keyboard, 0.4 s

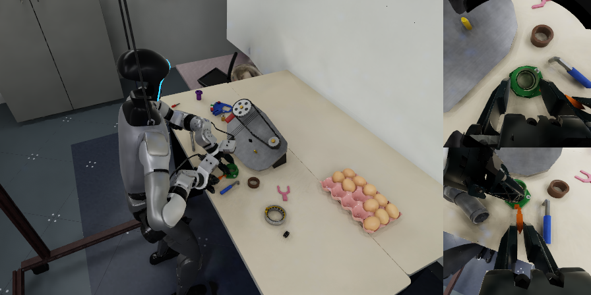R -20 837 745, 58 60 55, 70 -1 -72, 9. L 32 841 810, 62 76 -19, -29 0 -96, 47. Camera 863, 0 67 74, 100 0 0

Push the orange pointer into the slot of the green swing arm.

R> x9 L> x43
